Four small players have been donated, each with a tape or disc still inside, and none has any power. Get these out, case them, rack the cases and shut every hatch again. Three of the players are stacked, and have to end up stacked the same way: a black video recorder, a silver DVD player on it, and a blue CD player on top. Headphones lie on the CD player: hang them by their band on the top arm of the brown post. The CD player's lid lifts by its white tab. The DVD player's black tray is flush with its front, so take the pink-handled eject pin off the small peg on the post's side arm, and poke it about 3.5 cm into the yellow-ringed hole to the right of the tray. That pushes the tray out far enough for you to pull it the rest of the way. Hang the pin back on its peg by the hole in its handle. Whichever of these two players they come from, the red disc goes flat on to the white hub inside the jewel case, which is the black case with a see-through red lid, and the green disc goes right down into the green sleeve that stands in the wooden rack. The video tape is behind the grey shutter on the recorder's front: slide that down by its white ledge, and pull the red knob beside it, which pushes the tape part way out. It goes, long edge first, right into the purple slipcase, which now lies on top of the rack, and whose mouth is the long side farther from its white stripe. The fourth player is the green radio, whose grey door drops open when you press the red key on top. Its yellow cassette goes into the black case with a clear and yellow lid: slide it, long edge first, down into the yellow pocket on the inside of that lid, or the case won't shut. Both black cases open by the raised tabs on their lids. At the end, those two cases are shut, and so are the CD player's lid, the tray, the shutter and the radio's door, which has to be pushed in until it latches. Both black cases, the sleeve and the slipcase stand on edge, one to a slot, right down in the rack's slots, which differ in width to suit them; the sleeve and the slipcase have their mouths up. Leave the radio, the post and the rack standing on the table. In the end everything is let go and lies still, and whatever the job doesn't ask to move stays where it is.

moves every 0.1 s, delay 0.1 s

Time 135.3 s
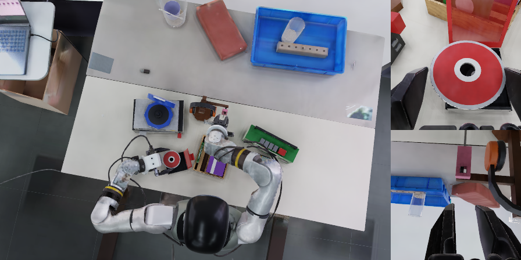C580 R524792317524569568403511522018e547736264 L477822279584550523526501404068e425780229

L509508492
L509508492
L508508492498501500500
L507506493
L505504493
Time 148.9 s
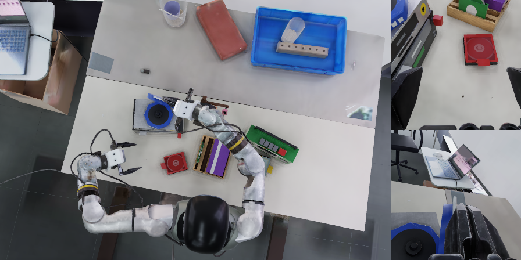C580 R471770330414522546540473587000e540766272 L449800280584550520524499403078e423761232

R502495516490511507500
R500498513490510507500
R498498512490509506500
R497498508492508505500
R497498505494506504500
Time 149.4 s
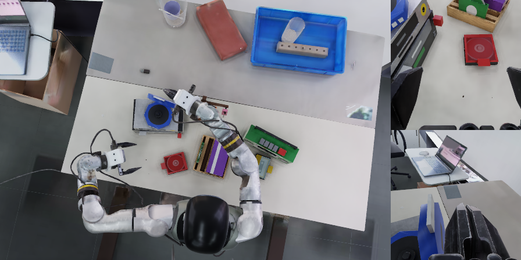C580 R471773335419525554552487584000e536765272 L449800280584550521524499403078e423760232

R496499502495505504500 Le501495503
R496500501495505504500 Le501494504
R496500501494505504500
R495500500494504504500
R495497499496502503500
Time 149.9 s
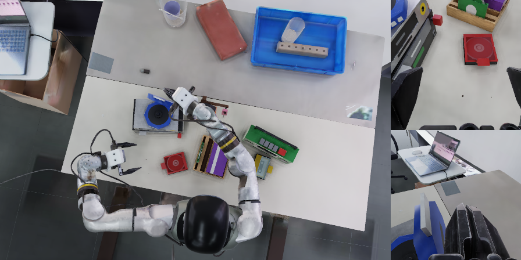C580 R470776335422528557558497581000e534766272 L449800280584550520524499403078e423759233

R498494501499502502500
R499493500
R498491500
R497491499
R497491499
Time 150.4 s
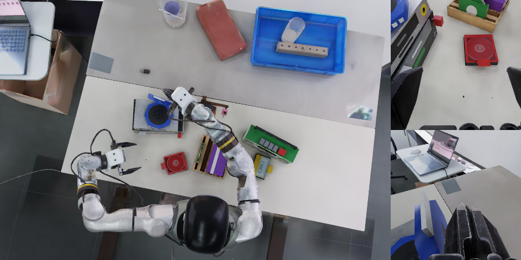C580 R470777335423528558560498580000e534766272 L449800280584550521524499403078e423759233

R498493499
R499495499
R499497499
hold
hold
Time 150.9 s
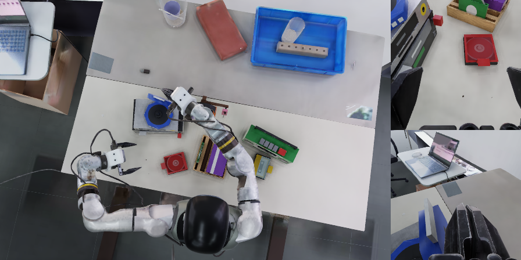C580 R469775335423527558560499580000e534766272 L449800280584550520524499403078e423759233

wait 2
R498501493
R496501486
R491503475500499501500
R487503469
R485506466
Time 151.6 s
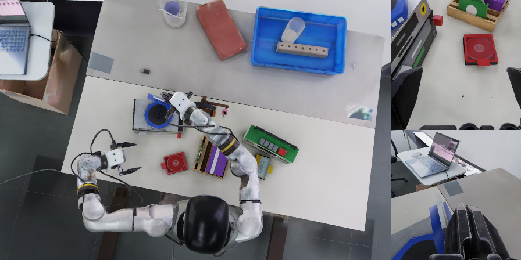C580 R468776329424527559561498580000e537769272 L449800280584550520524499403078e423759233

R483507464
R485511466
R486514468
R487519471
R487523473
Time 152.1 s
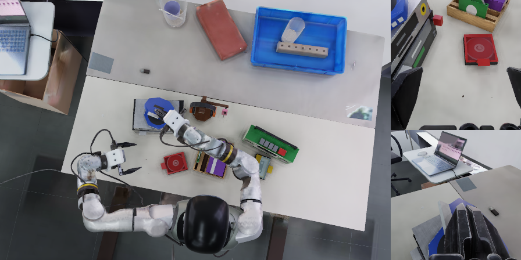C580 R462782314423527558560499580000e539777270 L449800280584550520524499403078e423759233

R492515483500499500500
R493515487
R494515490
R496518490
R496511492
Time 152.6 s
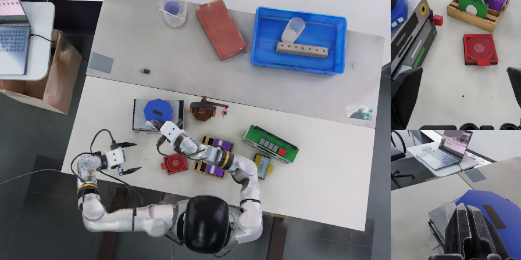C580 R460789310423528557560500580000e539783268 L449800280584550520524499403078e423759233

R496509494
R496510495
R497511496
R498510497
R498510497
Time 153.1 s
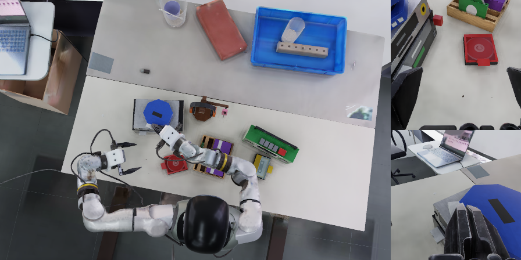C580 R459793308423527558560499580000e539786266 L449800280584550520524499403078e423759233

R498510497
R498510497
R498507497
R498505498
R498503498
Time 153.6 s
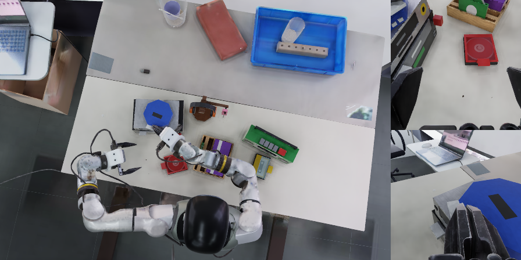C580 R459796308423527558560499580000e539787265 L449800280584550520524499403078e423759233

R498502498
R499502498
R499502498
R499502499
R499502499
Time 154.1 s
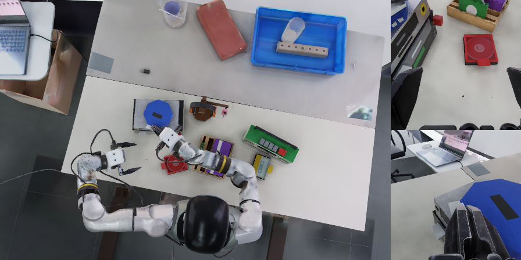C580 R459796307423526558560499580000e539787265 L449800280584550520524499403078e423759233

R500502499
R500502500
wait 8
R507492495500500500514
R513483491500499500505
R514480486503491497506
